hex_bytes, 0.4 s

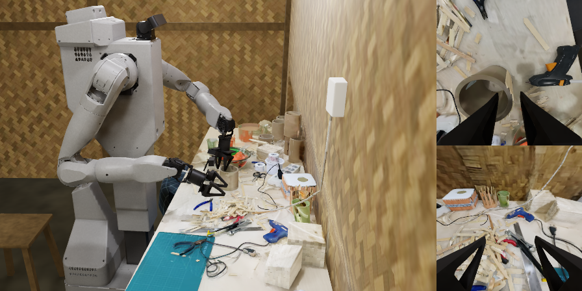R 21 733 1498, 92 37 -13, -12 -4 -99, 89. L 17 790 1850, -11 99 -13, -81 -1 58, 39. Camera 883, 0 34 94, 100 0 0

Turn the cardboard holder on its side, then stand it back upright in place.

80080080080080080002C7FF7FE83380E7FF7FAFFF
